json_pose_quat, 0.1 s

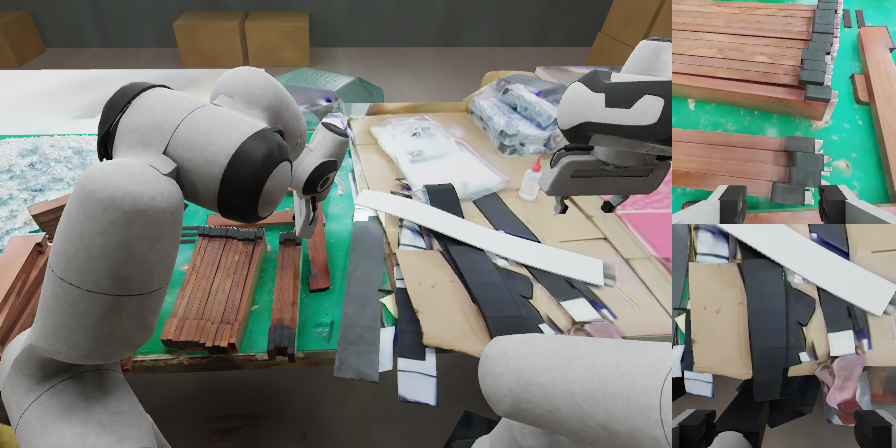R 320 -470 366, -3 2 -100, 1 -100 -2, 78. L 559 74 142, 0 35 -94, 100 6 3, 41. Camera -218 24 800, 76 -5 -65, -6 -100 1
{"right": {"position": [0.320, -0.470, 0.366], "rotation": [0.008, -1.000, -0.007, 0.014], "gripper": 0.078}, "left": {"position": [0.559, 0.074, 0.142], "rotation": [0.119, -0.672, -0.720, -0.130], "gripper": 0.041}}

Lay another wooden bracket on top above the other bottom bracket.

{"left": {"position": [0.544, 0.061, 0.145], "rotation": [0.121, -0.673, -0.716, -0.139]}}
